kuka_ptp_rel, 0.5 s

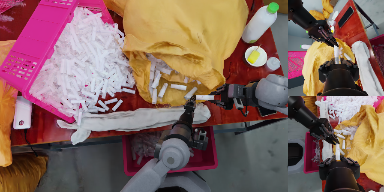R joints 68 41 -122 111 65 -19 -28, 450 -165 155, 22 38 -90, 97 -15 17, 19. L joints 51 -79 14 -120 78 29 63, 454 -105 152, 68 -44 -59, -61 10 -79, 23. Camera 241 120 1144, 24 -3 -97, -12 -99 0

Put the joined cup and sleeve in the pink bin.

R: GRIP(0.0)
L: PTP_REL {A1 0.95, A2 3.37, A3 -3.41, A4 -1.21, A5 -3.88, A6 -2.20, A7 -1.39}
L: GRIP(24.2)
